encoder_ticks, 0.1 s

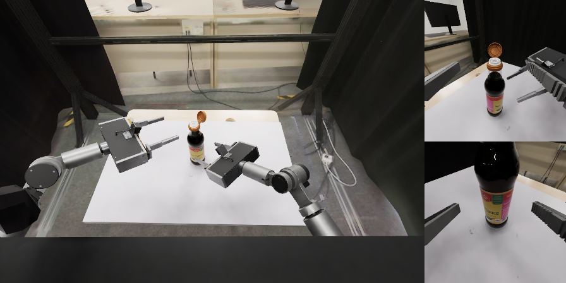R joints 116 -91 -118 -79 31 44 -23, 565 18 132, 63 61 -47, 70 -72 0, 92. L joints -89 -75 111 -122 -56 44 37, 562 142 267, 55 -82 -18, -83 -56 0, 91. Torso joints 577. Base. Camera 144 1 738, 61 0 -79, 0 -100 0
3367,1007,709,1149,2405,2545,1785,92,1036,1191,3310,660,1413,2552,2470,91,577,0,0,2048

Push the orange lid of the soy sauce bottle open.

3356,1015,712,1127,2405,2555,1787,92,1037,1191,3310,660,1413,2552,2470,92,577,0,0,2048
